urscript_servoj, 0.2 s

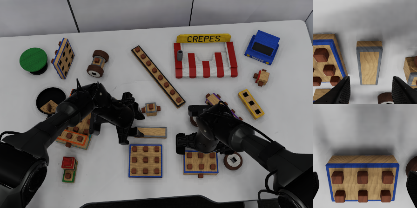R joints 30 102 -58 -1 51 35, 265 -153 63, 0 0 -100, -8 -100 0, 99. L joints -28 120 -81 -37 48 -88, 345 16 57, -5 -49 -87, 100 -9 0, 46. Camera 24 -13 940, 40 -2 -92, -6 -100 0
servoj([0.5234, 1.7795, -1.0068, -0.0134, 0.8888, 0.6048]) # right
rq_move(2) # right
servoj([-0.4869, 2.0960, -1.4187, -0.6382, 0.8392, -1.5403]) # left
rq_move(138) # left

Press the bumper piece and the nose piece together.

servoj([0.5267, 1.7961, -0.9894, -0.0134, 0.8598, 0.6089]) # right
rq_move(0) # right
rq_move(137) # left
